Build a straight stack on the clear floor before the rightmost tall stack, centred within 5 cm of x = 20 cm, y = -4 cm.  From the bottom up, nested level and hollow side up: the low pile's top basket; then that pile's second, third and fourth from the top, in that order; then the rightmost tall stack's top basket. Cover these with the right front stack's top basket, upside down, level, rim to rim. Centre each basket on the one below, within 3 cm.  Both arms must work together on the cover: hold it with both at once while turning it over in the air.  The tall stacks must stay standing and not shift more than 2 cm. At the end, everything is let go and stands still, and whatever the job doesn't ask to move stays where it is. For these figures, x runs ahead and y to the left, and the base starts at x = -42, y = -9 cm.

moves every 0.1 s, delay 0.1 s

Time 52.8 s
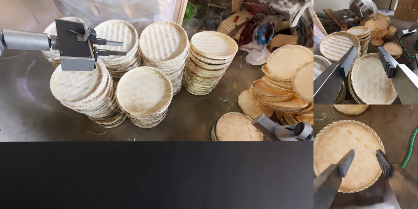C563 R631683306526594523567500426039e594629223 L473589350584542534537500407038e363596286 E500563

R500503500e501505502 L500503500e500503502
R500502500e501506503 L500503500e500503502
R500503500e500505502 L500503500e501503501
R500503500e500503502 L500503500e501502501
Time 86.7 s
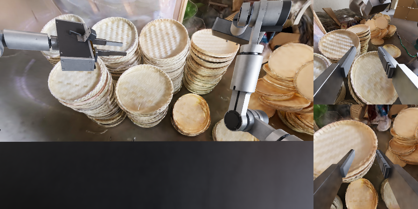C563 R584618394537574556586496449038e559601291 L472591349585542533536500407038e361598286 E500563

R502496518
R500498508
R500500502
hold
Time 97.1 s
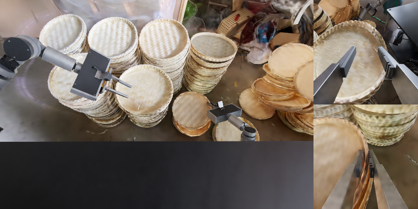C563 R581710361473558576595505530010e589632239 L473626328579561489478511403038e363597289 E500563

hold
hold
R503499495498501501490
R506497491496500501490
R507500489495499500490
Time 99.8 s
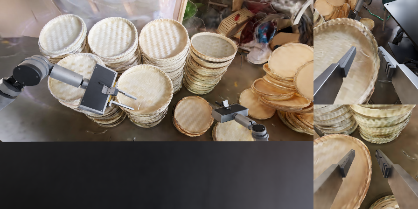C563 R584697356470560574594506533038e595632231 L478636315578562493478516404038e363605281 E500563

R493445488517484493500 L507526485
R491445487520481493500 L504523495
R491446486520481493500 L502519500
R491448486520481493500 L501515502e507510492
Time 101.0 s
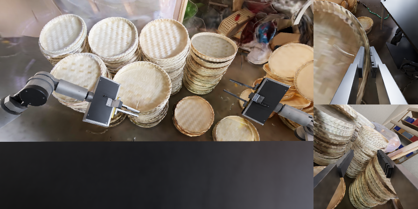C563 R571625339419513557533429563045e620627228 L481636310578563494479517404009e364609277 E500563

R491445486521480492500 L499492499
R491445486521481492500
R491445486521481492500
R491446487521481492500
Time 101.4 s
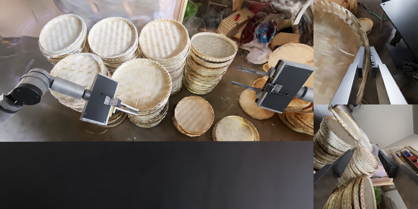C563 R567601332407509535507410543047e628623244 L480635310578563494479517404009e364608278 E500563

R491445487521480492500
R491446486521480492500
R492451488519483493505
R493457489517485494505
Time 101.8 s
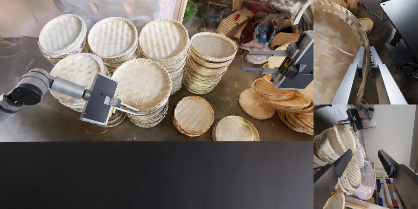C563 R563579326401513510488402513050e632615266 L480635310578563494479517404009e364608278 E500563

R496471492511490496500e494482536
R498482495507494498500e494488524
R498492498503497499500
R499498500
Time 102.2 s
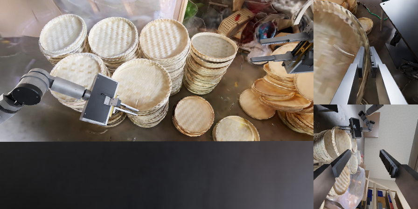C563 R562570324401517502483401500051e632609278 L480635310577563494479517404009e364608278 E500563

hold
hold
hold
L500494500
L501487500
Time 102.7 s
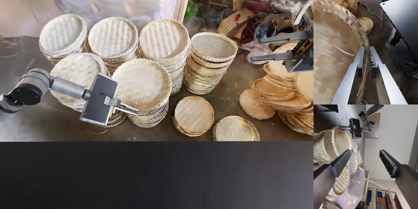C563 R562570324401517501483401500051e631608278 L480634310577563494479517404009e364607279 E500563

L505470499
L508456497
L519449493498501500491
L529445489496501501491
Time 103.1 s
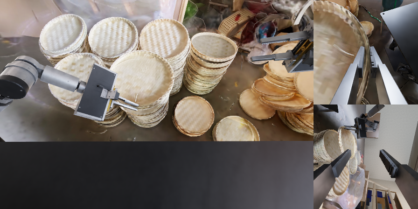C563 R562570324401517501483401500051e631608278 L484618308577564493480514403009e370602289 E500563

L536445486496501501491
L539448485496501501491
L540450485496501501491e556475534
L541449484496501500491e560472529
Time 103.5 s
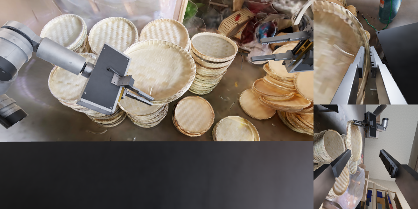C563 R562570324401517501483401500051e631608278 L500595302576564488479507403009e388591305 E500563

L536455485496501500491
L533459486497502501491
L522473491
L513483494499500500491e525494502
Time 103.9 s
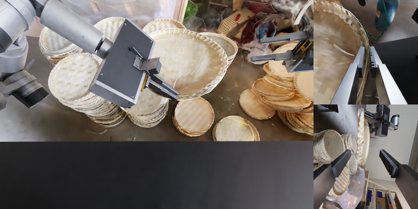C563 R562570324401517501483401500051e631608278 L514578296575564483477502403009e406580313 E500563

L506493498e516503498
L502498499
hold
hold
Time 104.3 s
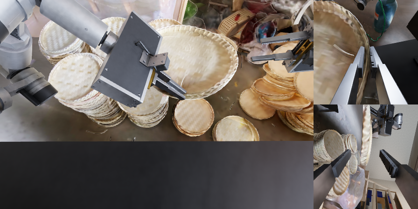C563 R562570324401517501483401500051e631608279 L515576295575564483477501403009e411579313 E500563

hold
R494502500498500500500
R487503501496500500500
R478504501493500500500
R472506501492500500500
R472506500495499500500
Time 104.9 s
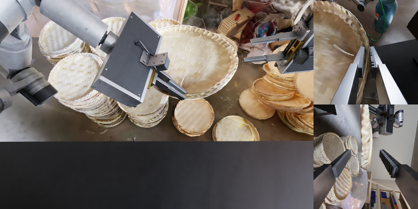C563 R554571325401517500483402509051e628610280 L515576295575564483477501403009e411579313 E500563

R474505499
R479504500
R484503500
R492502500500500500460
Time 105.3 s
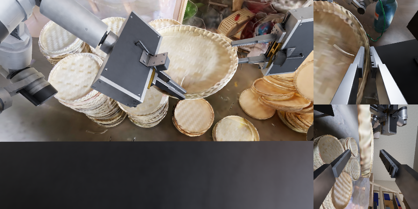C563 R545573325401517499483402510051e623612281 L515576295575564483477501403009e411579313 E500563

R498501500500500500460
R500500500500500500460
R500500500500500500472
R500500500500500500483
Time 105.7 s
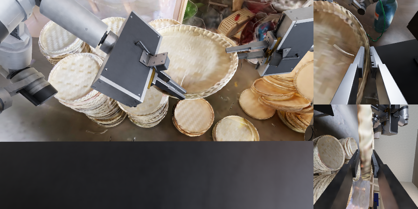C563 R544573325402517499483402510018e623612281 L515576295575564483477501403009e411579313 E500563

R500500500500500500483
R500500500500500500483
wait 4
R500501499497500500490 L500498499498500500491
R499501498495500500490 L500495498495500500491
R499500497489501500490 L500489497489500500491
R499500496485500500490 L499485495484500500491
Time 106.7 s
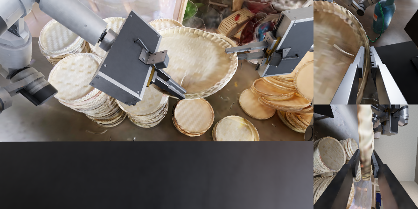C563 R544574324402517498482403519018e623612281 L514574295575562477477492403009e411579313 E500563

R499500495479500500490 L498479496478500500491e511504498
R498499494475500500490 L499474497474500500491e514504497
R498499493471500501490 L499471499471500500491
R498499492469500501490 L498470502469500500491
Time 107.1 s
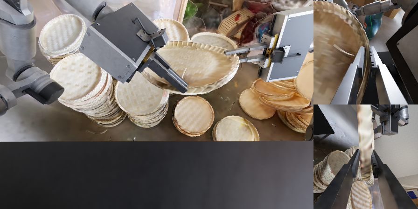C563 R543574321402516492482417553018e623612281 L514563294575549456477458412009e415579313 E500563

R498498492469500500490 L498470507468500500491
R498497493470500500490 L498472510469500500491
R498496493469500501490 L498474513469500500491e512506495
R499496494469500501490 L498476515469500500491e513508494
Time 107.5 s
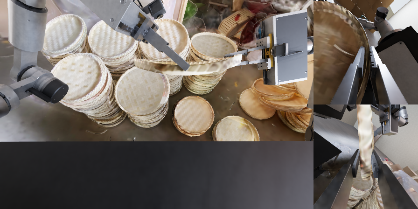C563 R542572318402509485483450585018e622613280 L513551298575524439477422441009e418580312 E500563

R498496494469500500490e495506496 L499478518468500500491
R498496494469500500490e494506495 L498480521468500500491
R498495494469500500490 L498483522469500500491
R498494494469500500490 L498486523469501500491
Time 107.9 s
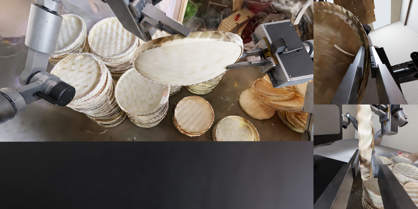C563 R541570315402502482482495598018e621615277 L512542307576493435477404483009e421584309 E500563

R498493495470500500490 L498489524469501499491
R498493495469500501490 L499492525469500500491
R498493495469500501490 L498497525469500500491
R498492495469500500490 L498500526469500500491
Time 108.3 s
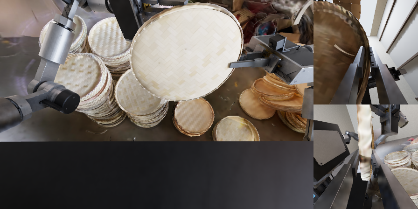C563 R540567312402492483482540590018e622617273 L511538318575464445477407530009e422592304 E500563

R498491496469501500490 L498503525469500500491
R499491496469501500490 L498505523469500500491e506534473
R499492496469500500490 L498509521468500500491e506537467
R498492496469500500490e502505489 L498512520469500500491
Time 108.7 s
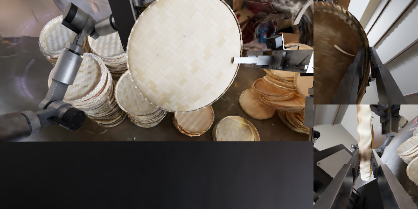C563 R540562310402486488482577561018e625619267 L510540329575443468477431569009e423606294 E500563

R498491496469500500490e503504488 L498515517468500500491
R498491496469500500490 L498517515468499500491
R498492497471500500490 L498518512471499500491
R498492497473500500490 L499519508472500500491
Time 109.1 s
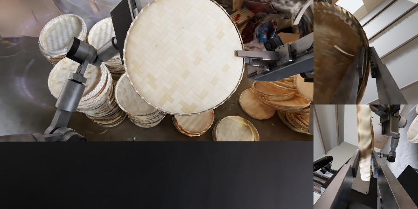C563 R539558309402482496481596520018e628619263 L510546335576435497477469592009e421619279 E500563

R499494497478500500490 L499517504477500500491
R499496498482501500490 L499514501482500500491
R499497499488501500490 L499509501488500500491
R500498499493500500490 L499507501492500500491
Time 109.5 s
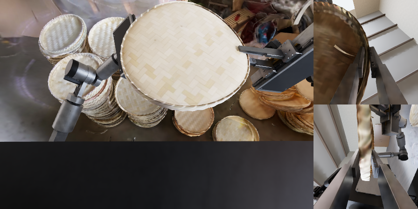C563 R538556308402481501481598493018e631619260 L509552337575436515477496597009e418626269 E500563

R500499500496500500490 L500503499496500500529e502503493
L500502500499500500529e504501496
L500501500500500500522
L500500500500500500509
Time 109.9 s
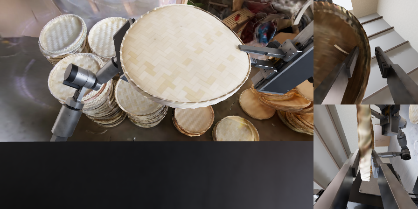C563 R538555308402481502481598490018e632618259 L509552337575437517477498597037e418627266 E500563

hold
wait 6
L496504499
L491508498
L478515495
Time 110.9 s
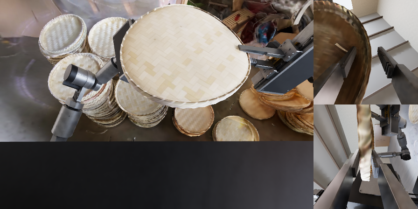C563 R538556308402482502482598490018e632618259 L508553336575436517477499597037e416628264 E500563

L468521493
R506504503 L463517492
R511507506500501499490 L460509491
R524514512500503497490 L471504494
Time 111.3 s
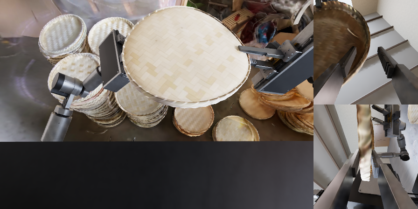C563 R540558309402482502482598489018e634618258 L492559332575436516477497597038e409630259 E500563

R536520517500503496490 L484502497
R545525523500504496490 L492501498
R551528526499505495490 L498501499
R552530527499506495490
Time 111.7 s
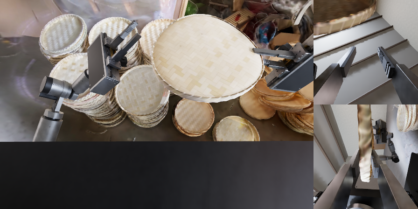C563 R559568319401489509488599490018e640614254 L488560332575436517476498597038e405631256 E500563

R551531526500506495490
R546539523499506494490
R542545521499506494490e504497496
R531553515498511494490e501504476
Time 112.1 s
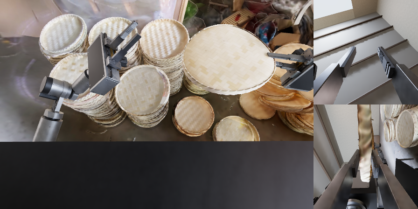C563 R579585329402498518496599490018e644612248 L488560332575436517476498597038e405631256 E500563

R523560512496518494490
R512565505495521494490
R502567499495522494490
R494567494495522494490
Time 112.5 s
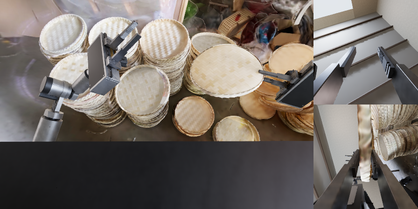C563 R585611332412509546502599485018e641614229 L488560332575436517476498597038e405631256 E500563

R490566492495520494490
R487566490496520495490e453513448
R487564491496520495490e444513454
R487564493496520496490
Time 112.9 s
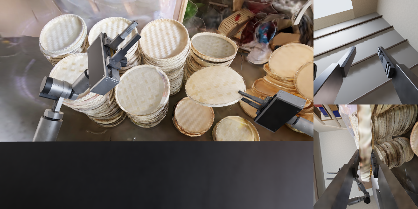C563 R581640329431519570505597478017e624619207 L488560332575436517476498597038e405631256 E500563

R486564493496519495490
R483562496497517498490
R482562498499514500490
R483556500499512501490
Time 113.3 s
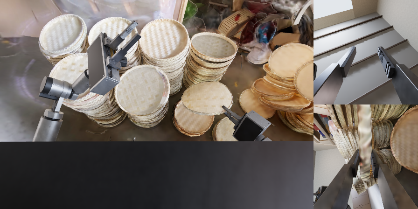C563 R574667327452525584504596474017e599622198 L488560332575436517476498597038e405631256 E500563

R482548501500511502490
R488532502500508501490
R492519501500505501490
R497508501
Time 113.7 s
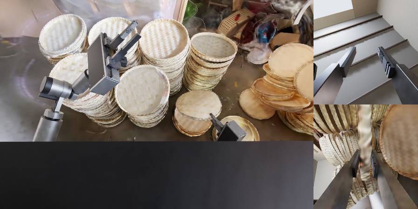C563 R569682327462525589501596474017e582624201 L488560332575436517476498597038e405631256 E500563

hold
hold
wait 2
R498505498
R495510496
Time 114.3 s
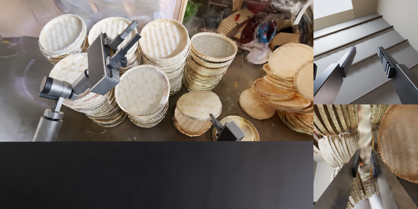C563 R569683327462524589500597474017e580624202 L488560332575436517476498597038e405631256 E500563

R493512495
R494512495
R497506497500500500517
R499501499499500500517
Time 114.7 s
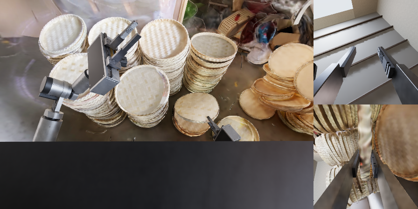C563 R566688325462525589500596473021e579624203 L488560332575436517476498597038e405631256 E500563

R500500500500500500513
hold
hold
hold
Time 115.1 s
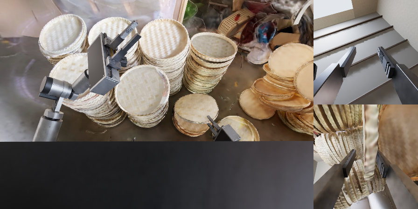C563 R566687325462525589500596473034e579624203 L488560332575436517476498597038e405631256 E500563

hold
R501508498
R503514495
R503521494
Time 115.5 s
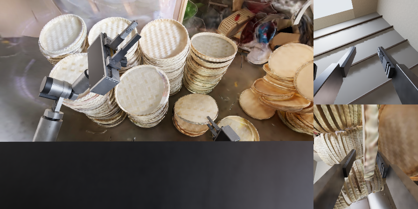C563 R567690324462525589500596473034e579625205 L488560332575436517476498597038e405631256 E500563

R503527493
R503528494
R503525496
R502521498
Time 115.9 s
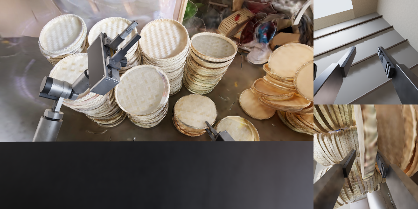C563 R567702321462525589500596473034e580627211 L488560332575436517476498597038e405631256 E500563

R501518500
R501516500
R501514500
R501507501
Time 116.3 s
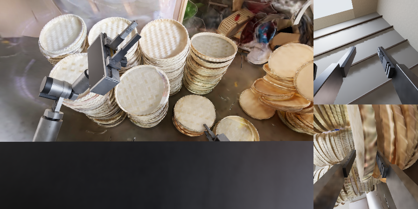C563 R567709320462524589500596473034e582629217 L488560332575436517476498597038e405631256 E500563

R501501501
hold
hold
R502499495
R504498491
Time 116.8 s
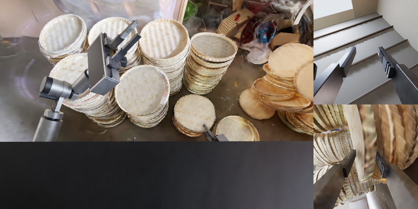C563 R567709320462524589499596474034e583630217 L488560332575436517476498597038e405631256 E500563

R507497485
R508496481
R509495476
R511494475
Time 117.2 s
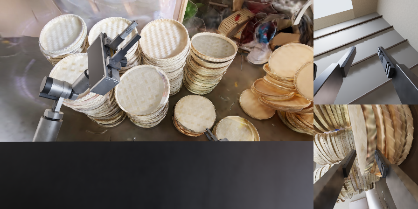C563 R571707312462524589499596474034e583627210 L488560332575436517476498597038e405631256 E500563

R511481475
R510467477
R504464485
R500465495
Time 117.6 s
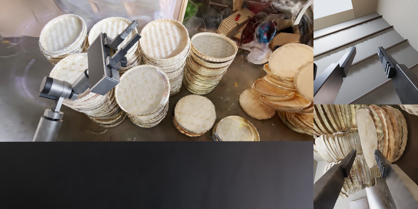C563 R576696304463524590500596473034e583622198 L488560332575436517476498597038e405631256 E500563

R500476498
R500485499
R500493499
R500499499
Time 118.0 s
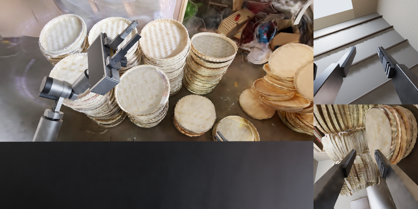C563 R576687304463524590500597474034e582618191 L488560332575436517476498597038e405631256 E500563

R499500500
hold
hold
hold
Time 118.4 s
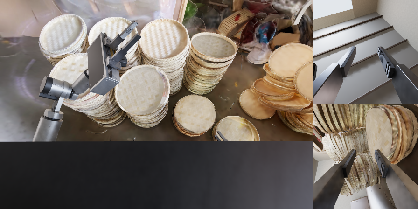C563 R576687304463524590500597474034e582618191 L488560332575436517476498597038e405631256 E500563

hold
hold
hold
hold
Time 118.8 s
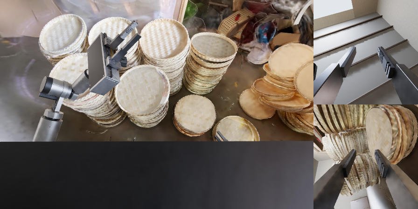C563 R576687304463524590500597474034e582618191 L488560332575436517476498597038e405631256 E500563

hold
hold
hold
hold
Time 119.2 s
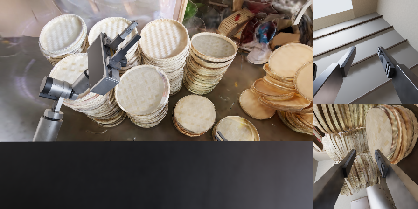C563 R576687304463524590500597474034e582618191 L488560332575436517476498597038e405631256 E500563

done
